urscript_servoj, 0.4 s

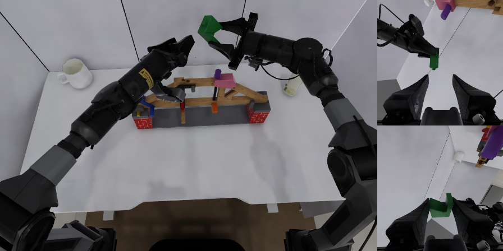R joints 14 110 -100 82 49 68, 480 -39 377, 47 87 -16, -84 39 -39, 46. L joints -28 86 -73 55 -10 94, 426 55 405, 81 -58 -7, 45 70 -55, 53. Camera -5 23 834, 44 2 -90, 1 -100 -2
servoj([0.2521, 1.9168, -1.7468, 1.4274, 0.8482, 1.1848]) # right
rq_move(137) # right
servoj([-0.4946, 1.5070, -1.2787, 0.9527, -0.1731, 1.6393]) # left
rq_move(120) # left

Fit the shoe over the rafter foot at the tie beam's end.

rq_move(255) # right
servoj([-0.5131, 1.5614, -1.3258, 0.9677, -0.2249, 1.7036]) # left
rq_move(121) # left
